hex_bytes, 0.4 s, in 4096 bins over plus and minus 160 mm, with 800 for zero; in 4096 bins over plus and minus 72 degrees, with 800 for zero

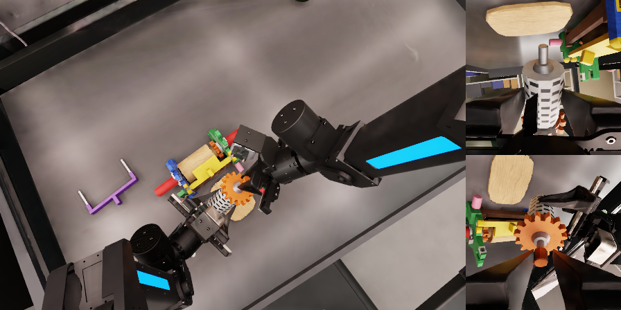R 20 580 60, -66 72 -20, -29 -50 -82, 23. L -24 661 30, 63 33 70, -71 -12 69, 46. Camera 767, -1 98 19, 100 1 0

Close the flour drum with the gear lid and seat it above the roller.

7FF82E8177F48037FA72D7FC7F68068067FD803FFF
